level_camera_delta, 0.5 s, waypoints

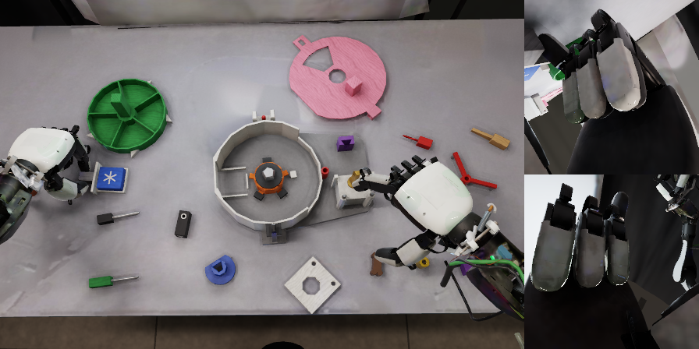R 150 733 185, -82 57 -6, 26 28 -92, 94, tips 29 130 73, 31 13 84, 25 72 2, 41 69 -11, 56 66 -23. L -368 841 294, 63 77 -2, 3 1 100, 16, tips 29 -93 71, 31 -55 78, 11 -76 7, 25 -76 -5, 41 -76 -18. Camera 856, -3 94 33, 100 3 0

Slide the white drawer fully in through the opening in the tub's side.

R500500500500500500500 L504481500499500499484t500500500
